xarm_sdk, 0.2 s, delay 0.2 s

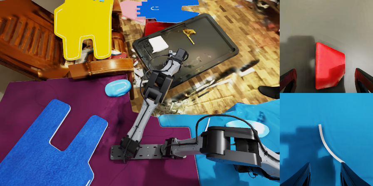R -50 -418 53, 26 0 -96, 4 -100 1, 41. L 555 -183 -3, 57 -2 -82, -4 -100 -1, 78. Camera -104 29 838, 48 1 -88, -2 -100 -2
right.set_servo_cartesian([-50.1, -417.8, 52.8, 179.5, -15.2, 2.5])
right.set_gripper_position(353)
left.set_servo_cartesian([554.9, -183.1, -2.8, -179.3, -34.9, -2.8])
left.set_gripper_position(672)

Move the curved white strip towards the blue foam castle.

right.set_servo_cartesian([-40.7, -414.8, 36.5, 181.2, -16.0, 1.6])
right.set_gripper_position(347)
left.set_servo_cartesian([562.7, -186.4, -11.1, -179.3, -34.8, -2.8])
left.set_gripper_position(671)
